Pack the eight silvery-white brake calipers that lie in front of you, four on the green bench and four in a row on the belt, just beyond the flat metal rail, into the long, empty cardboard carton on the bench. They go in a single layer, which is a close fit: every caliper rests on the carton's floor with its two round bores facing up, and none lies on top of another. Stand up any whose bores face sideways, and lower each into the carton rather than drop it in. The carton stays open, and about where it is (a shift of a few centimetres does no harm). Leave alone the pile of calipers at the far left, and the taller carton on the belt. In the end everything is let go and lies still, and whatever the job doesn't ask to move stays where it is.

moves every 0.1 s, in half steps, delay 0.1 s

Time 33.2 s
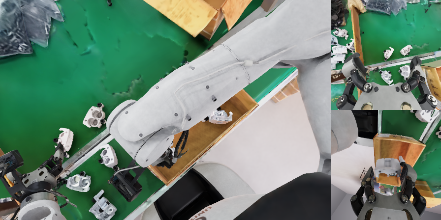C577 R498675262512599490426515566080e558598305 L414679260462557572587496549120e455666141

R584522614505466506490e615482521
R585516619513466516490
R582508610512462525490
R576504601508458530490
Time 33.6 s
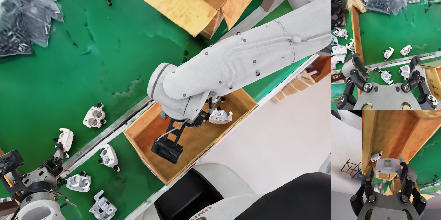C577 R512679283509600497412510547080e578597309 L414679260462557572587496549120e455666141

R555504572503468524490e618464470
R536506549499478516490e555396463
R526498537503484507490e524412473
R522496532506492502490e514454483
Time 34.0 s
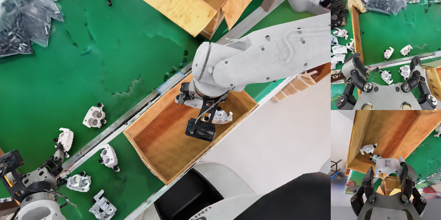C577 R522681296492600498404493525080e602595306 L414679260462557572587496549120e455666141

R509496516
hold
hold
hold
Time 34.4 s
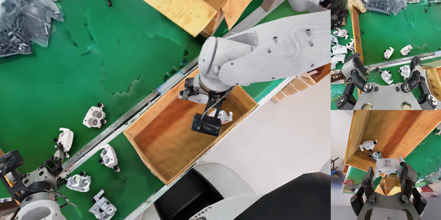C577 R524680299491600499403491522080e603589304 L414679260462557572587496549120e455666141

hold
R499520504
R499540504
R499574502497500498490
R498598503e451520518
